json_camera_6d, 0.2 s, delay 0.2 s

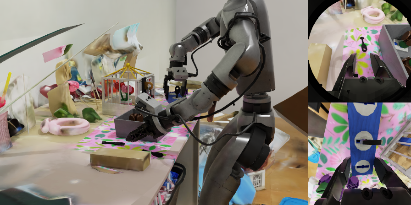R 74 -21 1416, -6 99 10, -98 -3 -21, 49. L -58 90 1027, -79 42 44, 39 -22 90, 33. Camera 368, 0 -97 -24
{"right": {"position": [0.074, -0.021, 1.416], "rotation": [0.202, 0.112, -0.973, -0.978, -0.033, -0.207], "gripper": 0.049}, "left": {"position": [-0.058, 0.090, 1.027], "rotation": [-0.475, -0.880, -0.009, 0.387, -0.218, 0.896], "gripper": 0.033}}

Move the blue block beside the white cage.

{"right": {"position": [0.073, -0.011, 1.407], "rotation": [0.258, 0.061, -0.964, -0.966, -0.005, -0.259], "gripper": 0.007}, "left": {"position": [-0.058, 0.090, 1.027], "rotation": [-0.475, -0.880, -0.010, 0.387, -0.219, 0.896], "gripper": 0.034}}
